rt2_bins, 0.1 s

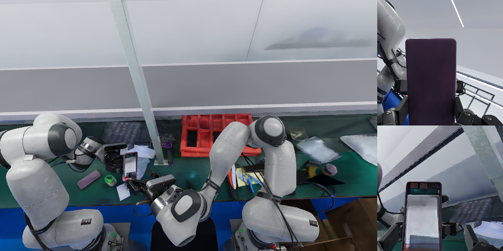R 220 159 346, 79 60 -13, 45 -71 -55, 89. L 236 209 328, -56 -72 41, -47 69 55, 64. Camera -126 -64 1104, 62 -1 -78, -3 -100 -1

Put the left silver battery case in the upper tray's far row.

0 132 132 127 129 128 128 1 128 128 128 128 128 128 184
